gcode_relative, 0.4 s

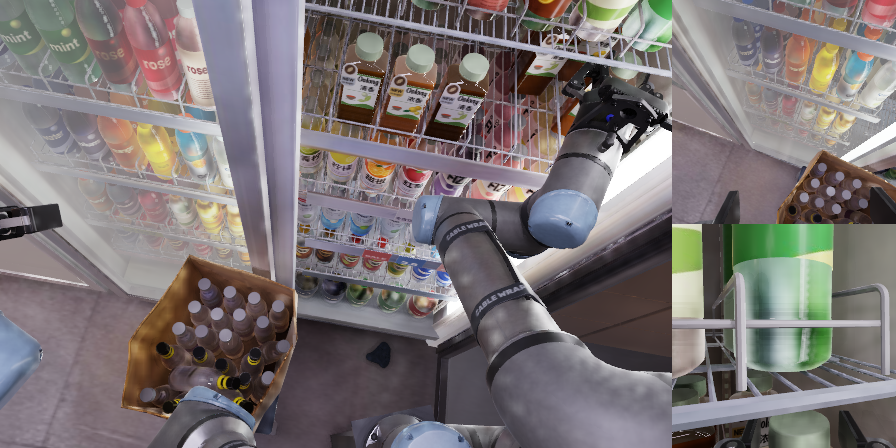R 492 -599 174, 75 -66 4, -66 -75 0, 55. L 379 278 139, 49 -1 -87, 1 -100 1, 88. Camera 85 -12 695, 38 -16 -91, -19 -98 9

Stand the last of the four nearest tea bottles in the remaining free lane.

T1 G91 G1 X2.3 Y-2.6 Z-0.2 A0.0 B0.0 C0.0 S54.9
T2 G91 G1 X0.0 Y0.0 Z0.0 A0.0 B0.0 C0.0 S87.6
